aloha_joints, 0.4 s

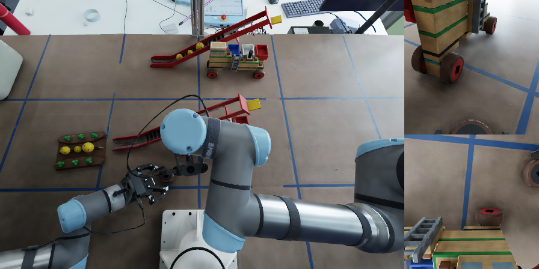R joints 16 -42 99 -99 87 -107, 359 29 141, 26 3 -97, -10 99 0, 64. L joints -3 -102 -86 -177 -69 -18, 245 125 19, 38 -70 -61, -88 -47 0, 69. Camera 184 -5 699, 32 -2 -95, -3 -100 1
[-0.055, -1.783, -1.504, -3.082, -1.211, -0.317, 0.79, 0.285, -0.730, 1.724, -1.735, 1.517, -1.874, 0.73]

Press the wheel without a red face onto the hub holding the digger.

[-0.058, -1.787, -1.498, -3.084, -1.214, -0.317, 0.19, 0.285, -0.730, 1.724, -1.735, 1.517, -1.874, 0.27]
